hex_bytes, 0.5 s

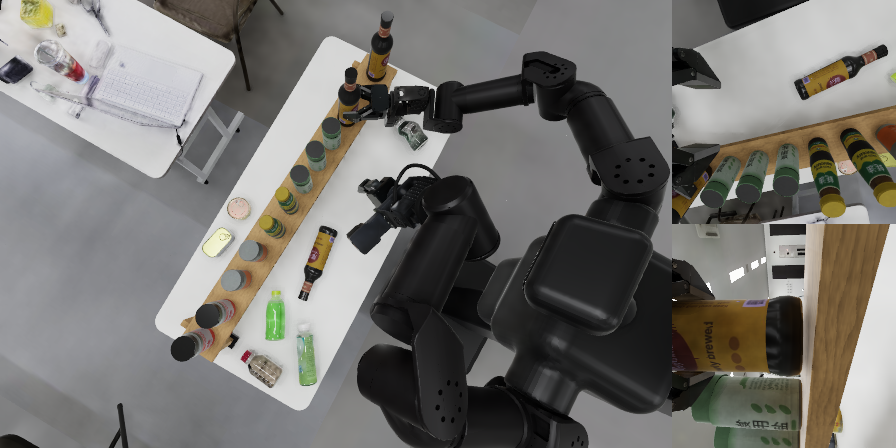R 28 895 478, -100 1 -5, 5 1 -100, 62. L 86 769 173, -29 93 24, -64 -37 67, 54. Camera 1124, 0 99 14, 100 0 0

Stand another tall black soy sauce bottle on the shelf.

82F7FB80F80D7FC7FF9AA8008008008008008007D1
